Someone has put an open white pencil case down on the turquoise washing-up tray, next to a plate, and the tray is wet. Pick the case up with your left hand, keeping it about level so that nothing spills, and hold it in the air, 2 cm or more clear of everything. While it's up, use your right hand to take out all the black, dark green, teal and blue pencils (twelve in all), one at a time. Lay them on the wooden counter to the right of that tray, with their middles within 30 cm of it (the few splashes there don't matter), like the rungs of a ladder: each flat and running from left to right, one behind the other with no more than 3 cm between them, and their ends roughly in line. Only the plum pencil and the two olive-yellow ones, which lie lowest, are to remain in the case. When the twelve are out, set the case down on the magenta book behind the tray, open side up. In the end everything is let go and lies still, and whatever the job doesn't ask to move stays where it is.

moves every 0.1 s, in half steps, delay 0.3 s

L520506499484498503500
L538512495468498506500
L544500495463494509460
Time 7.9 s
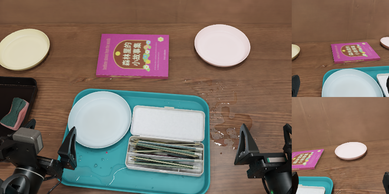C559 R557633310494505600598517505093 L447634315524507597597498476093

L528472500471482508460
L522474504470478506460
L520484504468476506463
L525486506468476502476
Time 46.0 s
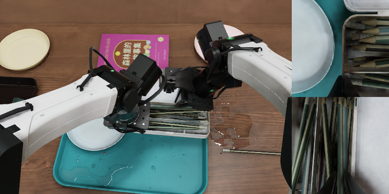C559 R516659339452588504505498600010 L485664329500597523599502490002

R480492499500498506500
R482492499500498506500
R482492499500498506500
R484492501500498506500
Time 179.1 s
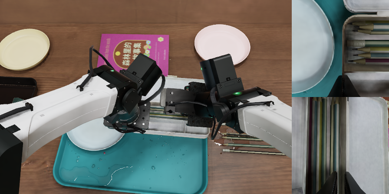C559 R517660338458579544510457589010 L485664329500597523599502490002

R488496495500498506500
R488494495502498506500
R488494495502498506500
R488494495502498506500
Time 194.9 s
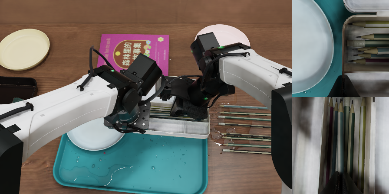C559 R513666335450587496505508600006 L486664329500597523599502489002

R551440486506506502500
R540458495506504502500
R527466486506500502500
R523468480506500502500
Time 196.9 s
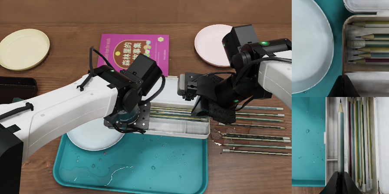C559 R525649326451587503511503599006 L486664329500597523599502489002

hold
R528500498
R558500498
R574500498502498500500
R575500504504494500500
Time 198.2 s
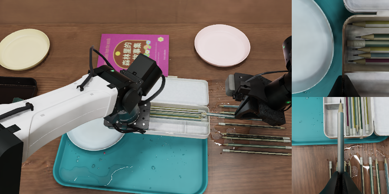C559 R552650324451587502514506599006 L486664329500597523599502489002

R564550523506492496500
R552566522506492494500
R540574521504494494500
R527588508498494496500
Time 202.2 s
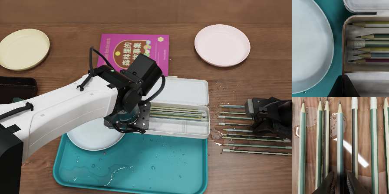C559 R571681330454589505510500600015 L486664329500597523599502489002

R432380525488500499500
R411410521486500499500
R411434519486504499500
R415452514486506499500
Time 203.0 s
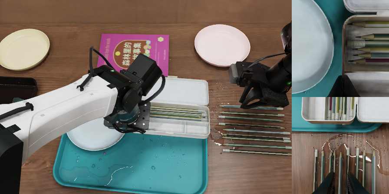C559 R555653334455589492507512599015 L486664329500597523599502489002

R430484505486506505495
R430488505486508505495
R422490506482506507500
R406492509479506508500
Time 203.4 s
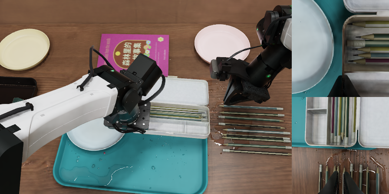C559 R544653335456588484506520598005 L486664329500597523599502489002

R426492505484504507500
R430500505490506507500
R432504505494506504500
R428508507496506504500
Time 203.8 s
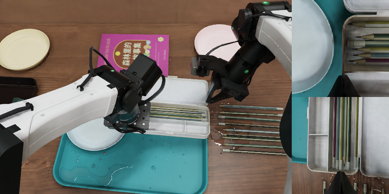C559 R533653336455586477507529596000 L486664329501597523599502489002

R430508507498504504500
R452502506498506506500
R464504503496506506500
R470510502496504504500
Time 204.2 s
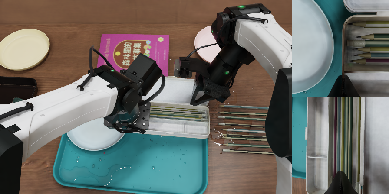C559 R524656336455586475507532595000 L486664329501597523599502489002

R468514498496502504500
R468514496
R471510494496502504500
R475514490494502504500
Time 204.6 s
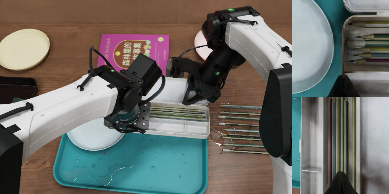C559 R520658338454586476509531595000 L486664329501597523599502489002

R477518488494502504500
R479520486492500505500
R481514485492500505500
R483508487492500505500
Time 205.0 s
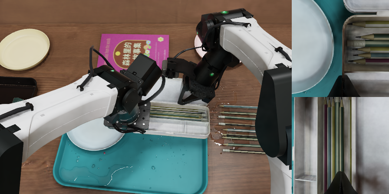C559 R518659339454586478509530595000 L486664329501597523599502489002

R485504487494500504500
R485502487494500504500
R485502487494500504500
R485502487494500504500
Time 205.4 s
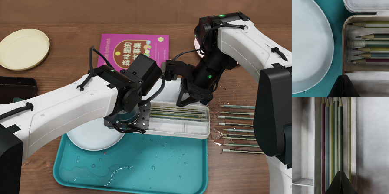C559 R517661339454586477509530595000 L486664329501597523599502489002

R487502489
R492500495
hold
hold
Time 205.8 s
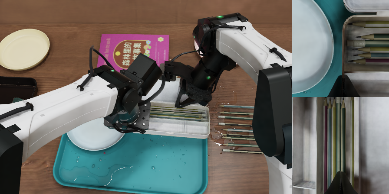C559 R516662338453585476509532594000 L486664329501597523599502489002

hold
hold
R502506498498500498500
R502512496
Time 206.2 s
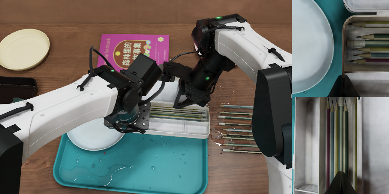C559 R515662337452584475509533594000 L486664329501597523599502489002

R502510498
R502512496496500498500
R504514496494500498500
R502514496494500498500
R502512498
R502508498496500498500
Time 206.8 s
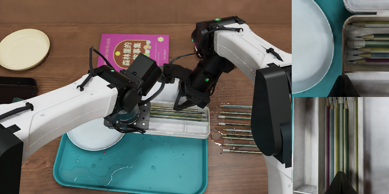C559 R515663337453584473509535593000 L486664329501597523599502489002

R502506498
R502504498
hold
hold
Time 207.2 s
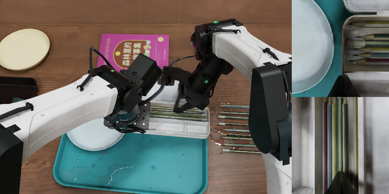C559 R515666336453583471509537592000 L486664329501597523599502489002

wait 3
R502498498
R504498496
R504500496498500498500
R504504496
R502504498
R502504500
R502504500
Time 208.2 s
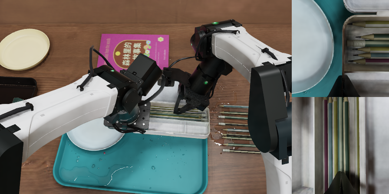C559 R515666336453583470509538592000 L486664329500597523599502489002

R502504500
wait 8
R502502500500500498516
R502502500500500498516
R502502500500500500510
hold
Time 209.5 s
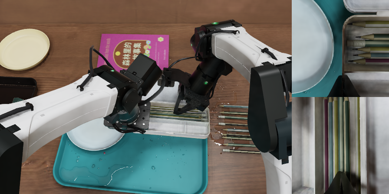C559 R515666336453583470510539592003 L486664329500597523599502489002

hold
hold
hold
hold
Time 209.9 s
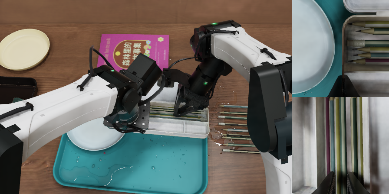C559 R515667335454583469510539591015 L485664329500597524599503490002

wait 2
R500500498500500500495
R500500498500498500495
R500498500500500500495
R498498502
R498496502
R498496502
R498496502
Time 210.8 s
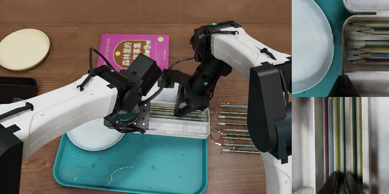C559 R516667335454583469510539591009 L486664329501597523599502489002

R498496502
R498496502
R498498502
R498498502
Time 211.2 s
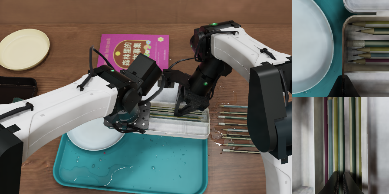C559 R516667335454583469510539591007 L486664329501597523599502489002

R498498502
R498498502
R498498502
R498498502
R498498502
R498498502
R498498502
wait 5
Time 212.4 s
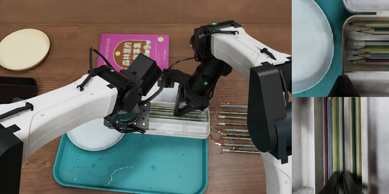C559 R516667335454583469510539592007 L486664329501597523599502489002

R500502500
R500506500
R500506500
R500506500
R500506500
R500506500
R500506500
R500506498
R500506498
R502506498
R504504498
R504504498
R502504496
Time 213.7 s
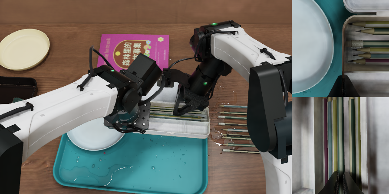C559 R515667335453583469510539591007 L486664329501597523599502489002

R502504496
R502504498
R502504498
R502504498
R502504498
R502504498
R502504498
R502504498
R504504498
R502504498
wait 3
R504502500500498498495
R502502500500498498495
hold
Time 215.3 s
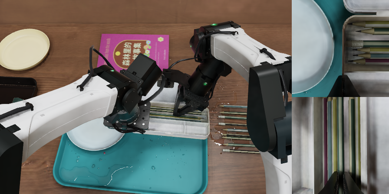C559 R515667335453583469510540591007 L485664329500597523599502489002

hold
hold
R502500502500500500508
hold
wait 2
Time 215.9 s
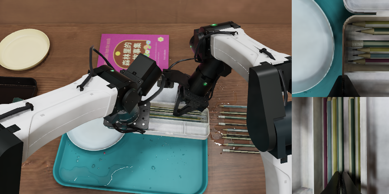C559 R515667335453583469509540591005 L485664329500597523599502489002

R500496502
R500494504
R502490506504500500500
R502486506
R501474510510500501500
R499460514516500503500
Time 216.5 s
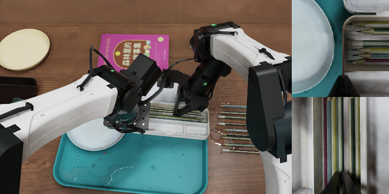C559 R515668335453583469509540591005 L485664329500597523599502489002

R500438522524500504500
R500416526533500508500
R525406518540500505500
R541404507540500505500
R552414496536502501500
R534436497526502502500
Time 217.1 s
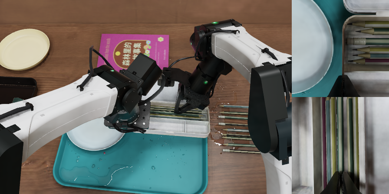C559 R516665337455585474509534594005 L486664329501597524600501491002

R525448488522500502500
R521452484520500504500
R523448484520500504500
R517444491523500506500
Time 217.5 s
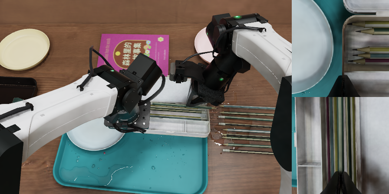C559 R523658337457589486511521597005 L486664329501597524600501491002

R511448491521500506500
R509454491519500507500
R509454491519500507500
R511454491519500507500
